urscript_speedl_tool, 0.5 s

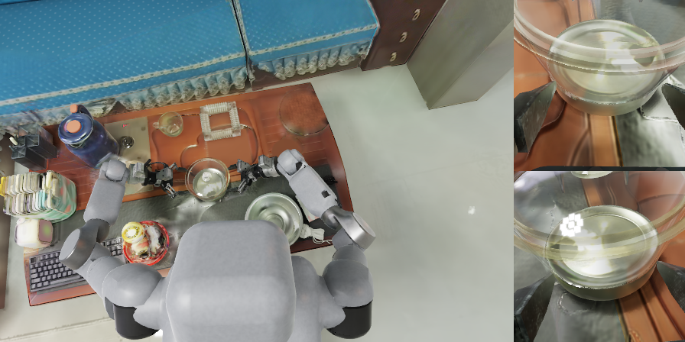R -127 1286 440, -84 53 -6, -7 0 100, 88. L -271 1284 431, 85 52 6, 7 0 -100, 88. Camera 1349, 0 94 35, 100 0 0

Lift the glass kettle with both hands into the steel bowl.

speedl(in_tool([0.013, 0.000, 0.006, 0.00, 0.00, 0.00]), a=5) # right
rq_move(0) # right
speedl(in_tool([0.011, 0.000, 0.004, 0.00, 0.00, 0.00]), a=5) # left
rq_move(0) # left
